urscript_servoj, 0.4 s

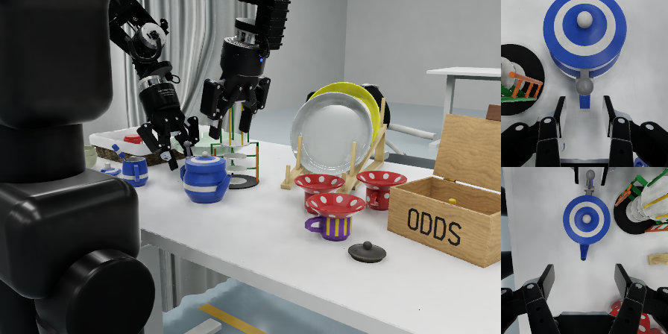R joints 96 -13 -36 89 78 -24 -15, 305 -59 139, 0 26 -97, 100 0 0, 75. L joints -69 22 21 -69 -50 2 26, 316 86 58, -4 -50 -87, -100 9 -1, 42. Camera -315 -654 304, 73 64 -26, 66 -75 0
servoj([1.6685, -0.2207, -0.6251, 1.5447, 1.3688, -0.4126, -0.2592]) # right
rq_move(37) # right
servoj([-1.2084, 0.3778, 0.3583, -1.2010, -0.8766, 0.0424, 0.4536]) # left
rq_move(133) # left

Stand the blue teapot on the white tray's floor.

rq_move(33) # right
servoj([-1.1762, 0.3217, 0.3610, -1.1408, -0.8745, 0.0381, 0.4457]) # left
rq_move(255) # left
